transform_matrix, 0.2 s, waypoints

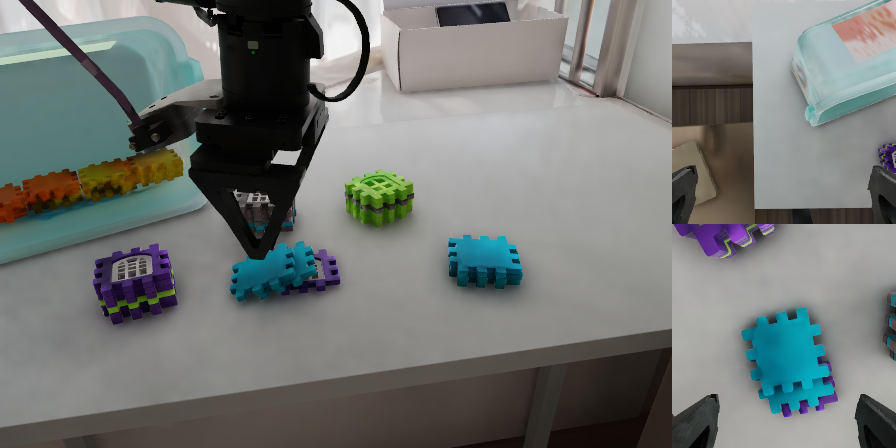R 242 31 61, 1 8 -100, 97 -22 -1, 69. L 272 363 313, 47 3 -88, 3 -100 -1, 90. Camera -101 6 251, 86 -6 -51, -9 -99 -4
right matrix: 0.224 0.975 0.009 0.242 0.971 -0.224 0.083 0.031 0.083 -0.010 -0.997 0.061; gripper: 0.069
left matrix: 0.884 0.034 0.467 0.272 0.025 -0.999 0.026 0.363 0.467 -0.012 -0.884 0.313; gripper: 0.090

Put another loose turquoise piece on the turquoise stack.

right matrix: 0.237 0.971 0.022 0.245 0.969 -0.238 0.071 0.038 0.074 0.004 -0.997 0.054; gripper: 0.070
left matrix: 0.884 0.034 0.467 0.272 0.025 -0.999 0.026 0.363 0.467 -0.011 -0.884 0.313
